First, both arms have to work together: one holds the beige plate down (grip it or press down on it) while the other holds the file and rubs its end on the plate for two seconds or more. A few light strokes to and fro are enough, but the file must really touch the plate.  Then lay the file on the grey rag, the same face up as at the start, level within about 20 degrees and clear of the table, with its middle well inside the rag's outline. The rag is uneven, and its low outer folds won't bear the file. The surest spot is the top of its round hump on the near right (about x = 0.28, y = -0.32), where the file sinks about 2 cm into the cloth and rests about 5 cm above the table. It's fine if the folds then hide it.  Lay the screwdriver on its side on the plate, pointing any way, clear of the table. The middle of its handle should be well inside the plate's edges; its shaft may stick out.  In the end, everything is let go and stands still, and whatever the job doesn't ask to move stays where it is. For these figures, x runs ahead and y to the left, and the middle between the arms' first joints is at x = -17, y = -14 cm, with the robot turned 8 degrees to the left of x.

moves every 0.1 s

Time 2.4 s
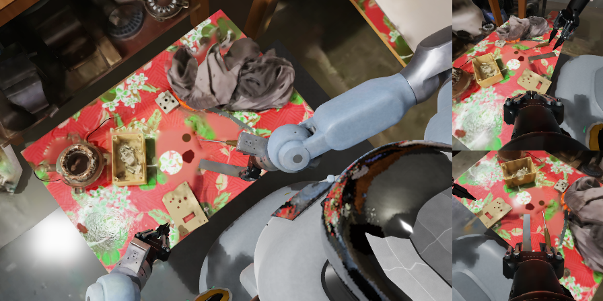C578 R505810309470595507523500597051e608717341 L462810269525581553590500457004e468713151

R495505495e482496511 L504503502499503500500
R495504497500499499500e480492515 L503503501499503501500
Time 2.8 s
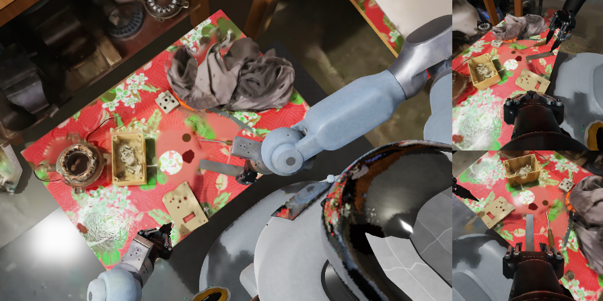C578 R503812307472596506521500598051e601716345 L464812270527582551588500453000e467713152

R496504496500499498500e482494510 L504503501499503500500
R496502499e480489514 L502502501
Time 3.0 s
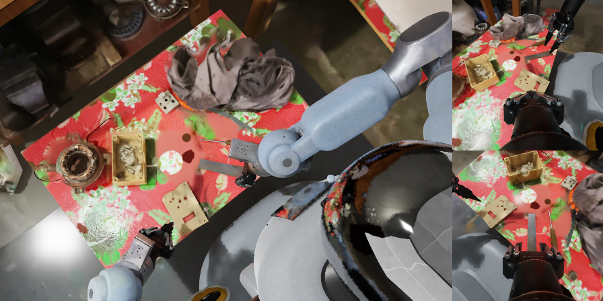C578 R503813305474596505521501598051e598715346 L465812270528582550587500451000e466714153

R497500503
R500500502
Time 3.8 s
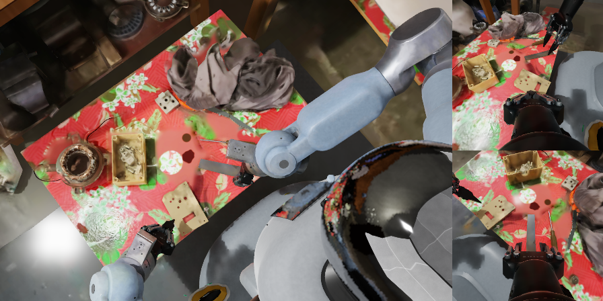C578 R501816306473596506521500598051e595715347 L465814272528582550587500451000e466716155

R501514500e485493508 L503509508
R502510499e482489512 L501509506
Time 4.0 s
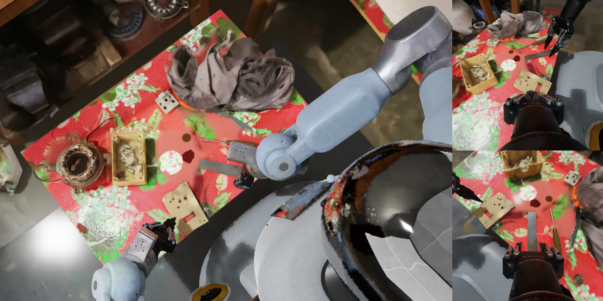C578 R502819305473596505523501597051e593714348 L466816273528582550587500451000e466718156

R499505503 L502508505
R500505502 L502506505
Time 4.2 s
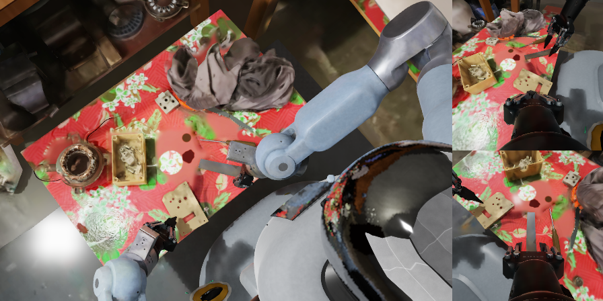C578 R502820306473596506522500598051e591713350 L466818274528582549587500451000e467719157

R500505500 L501505505
R500503500500500500460e488493507 L500506503
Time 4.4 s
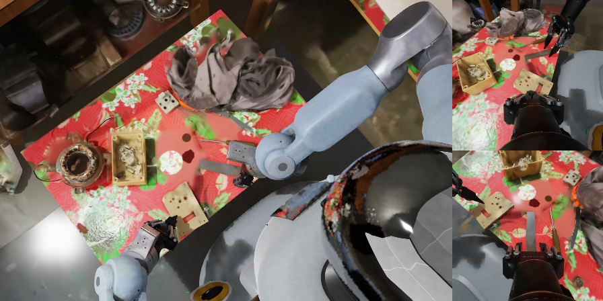C578 R502821306473596506522500597046e590712350 L466819275528582549587500451000e467720158

R500501499500500500460e486490509 L500507501
R502502499500499499460 L501505501
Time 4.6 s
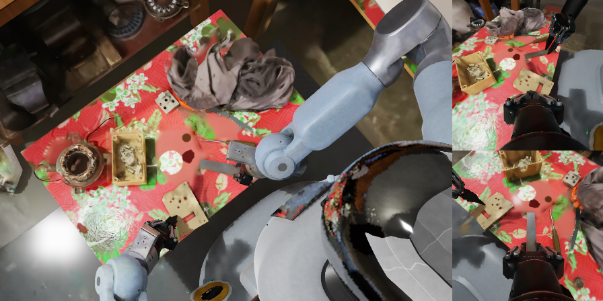C578 R501821306473596506522500597026e588711352 L466820275528582550587500451000e467721159

R501502499500500499475 L501503501
R501502499500500499475 L500503500
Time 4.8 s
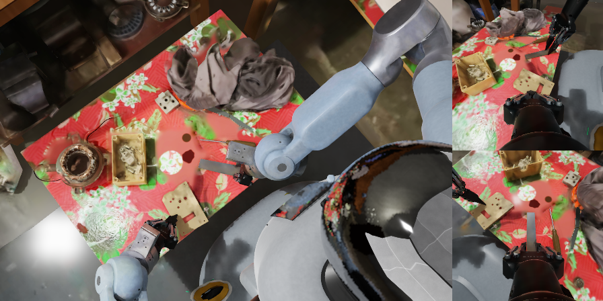C578 R501821306473596506522500597026e587710352 L466820276528582550587500451000e467721159

R502502499500500500475 L500502499
R502502499 L500502499
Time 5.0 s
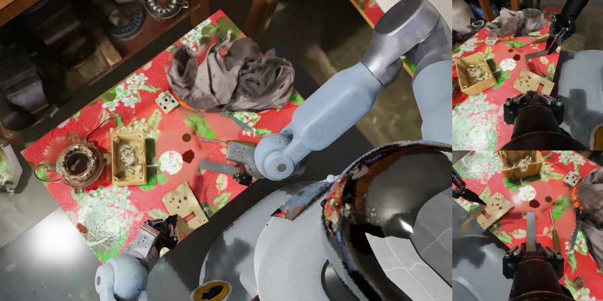C578 R501821306473596507522500597026e587710352 L466820276528582550587500451000e467721159

R502502499 L500502499
R502502499 L500502499
R502502499 L500502499
R502501499 L500502499
R502501499 L500502499
R502502499 L500502499
R502502499 L500502499
R502501499 L500502499
R502501499 L500502499
R502488498499500497490 L500502499
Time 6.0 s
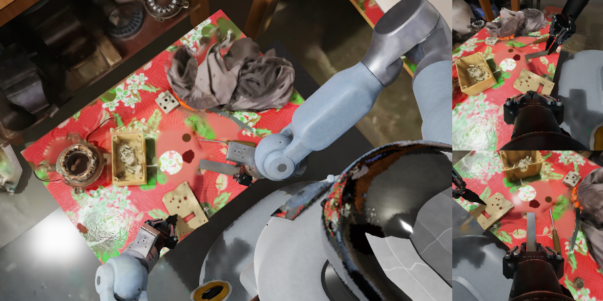C578 R502820306474596506522500597026e587710352 L466820276528582550587500451000e467721159

R501475498499499495490 L500502499
R490472489498495492490 L500502499
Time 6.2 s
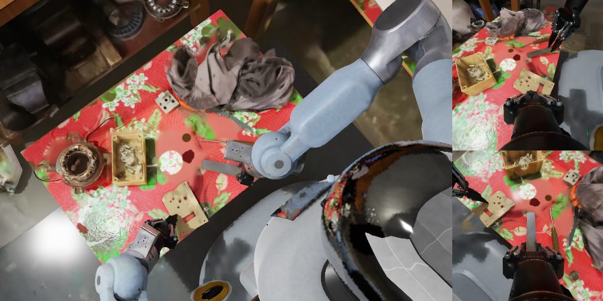C578 R503816305480598505521499598026e584709353 L466820276528582550587500451000e467721159

R483476479497492489490e448488508 L500502498
R478481474498491488490e433486504 L500502498
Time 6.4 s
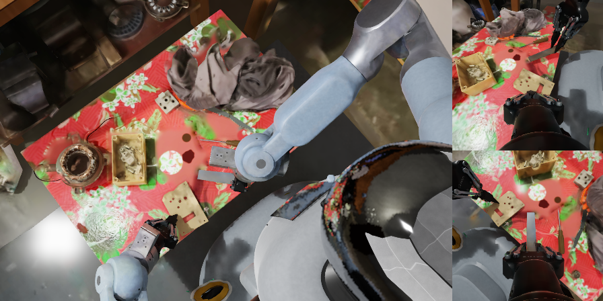C578 R500812298489599500515501599026e574707354 L466820276528582550587500451000e467721159

R480486481500491486490 L500502498
R481489479500491486490 L500502498
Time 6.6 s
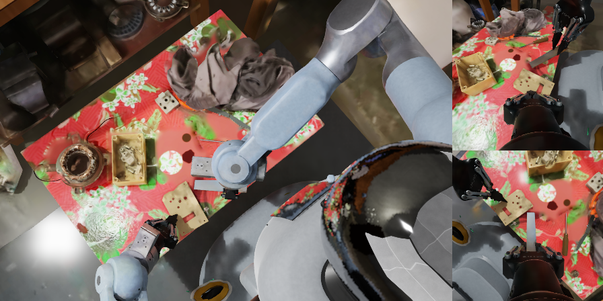C578 R498809293501600499508501600026e560705352 L466820276528582550587500451000e467721159

R481490480500491487490e428475488 L500502498
R485499488500494491490e442473491 L500502498
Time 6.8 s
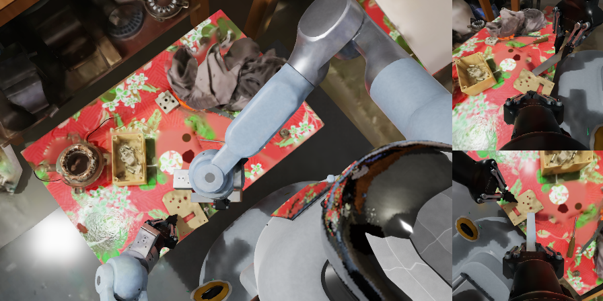C578 R494808287510600498503502600026e547701350 L466820276528582550587500451000e467721159

R489509502503497496490 L500502498
R495510503502499498490 L500502498
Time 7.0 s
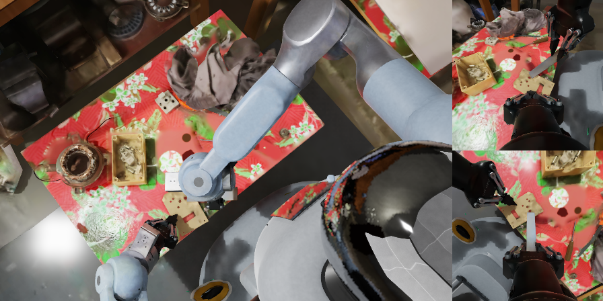C578 R492810288512599500501500600026e541699348 L466820276528582550587500451000e467721159

R493504499e481486496 L500502498
R488502500e479482496 L500502498
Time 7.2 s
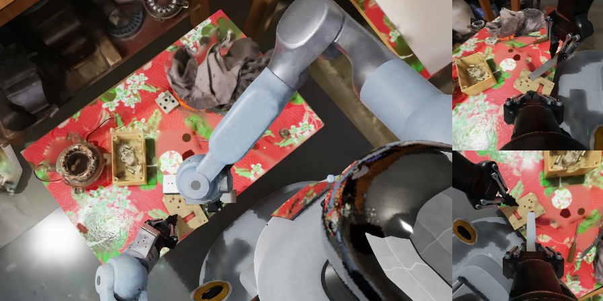C578 R491810287512599500501500600026e538697347 L466820276528582550587500451000e467721159

R483501504 L500502498
R485501503 L500502498
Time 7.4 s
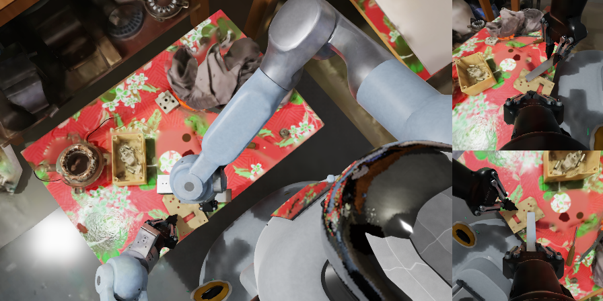C578 R488811287512599500501500600026e535695346 L466820276528582550587500451000e467721159

R489501502 L500502498
R497501501e491490499 L500502498
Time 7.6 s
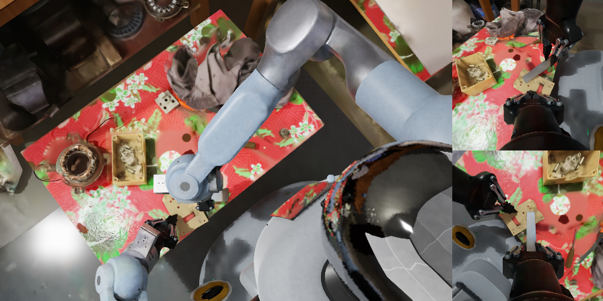C578 R487811288512599500501500600026e534695346 L466820276528582550587500451000e467721159

R504501500e494488501 L500502498
R512500501 L500502498
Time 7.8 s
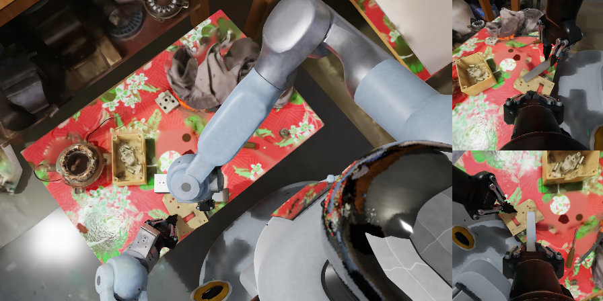C578 R488811288512599500501500600026e533693346 L466820276528582550587500451000e467721159

R517500499 L500502498
R515501500 L500502498
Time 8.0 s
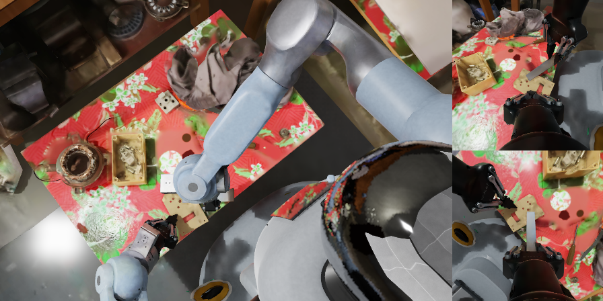C578 R491812288512599500501499600026e534692347 L466820276528582550587500451000e467721159

R511501499 L500502498
R503501499e496494500 L500502498
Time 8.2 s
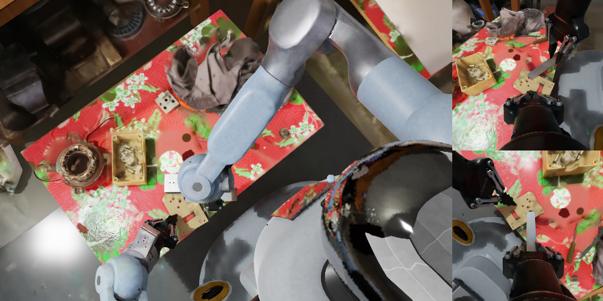C578 R492812288512599500501499600026e535692348 L466820276528582550587500451000e467721159

R497501499e492494497 L500502498
R489500500 L500502498
